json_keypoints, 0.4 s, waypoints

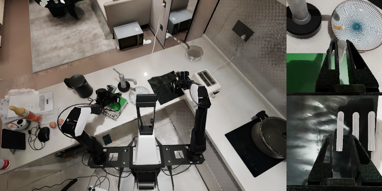R 514 -264 68, 55 18 -82, 30 -95 0, 20. L 376 186 162, 66 -54 -52, -56 -82 13, 10. Camera -96 26 1042, 46 -1 -89, -2 -100 0
{"right": {"points": [448.2, -285.2, 166.3, 507.7, -244.9, 68.2, 519.8, -282.6, 68.0]}, "left": {"points": [296.9, 250.8, 223.6, 367.9, 173.4, 163.6, 385.0, 198.2, 159.6]}}

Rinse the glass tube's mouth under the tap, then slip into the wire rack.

{"right": {"points": [448.3, -285.4, 166.4, 507.4, -243.9, 68.2, 520.2, -284.3, 68.0]}, "left": {"points": [262.0, 310.3, 221.0, 335.5, 233.4, 164.6, 347.9, 249.0, 163.0]}}
